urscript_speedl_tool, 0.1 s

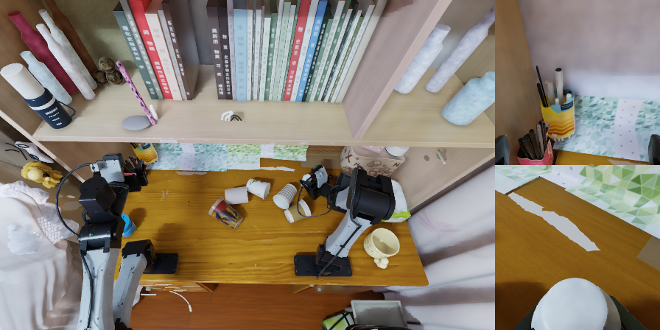R 259 880 494, -59 42 69, 76 2 64, 35. L -376 612 395, -12 21 97, 99 0 13, 86. Camera 911, 1 84 54, 100 -1 0

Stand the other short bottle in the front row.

speedl(in_tool([0.055, -0.037, -0.059, 0.07, -0.18, 0.25]), a=5) # right
rq_move(255) # right
speedl(in_tool([0.000, 0.000, 0.000, 0.00, 0.00, 0.00]), a=5) # left
rq_move(29) # left
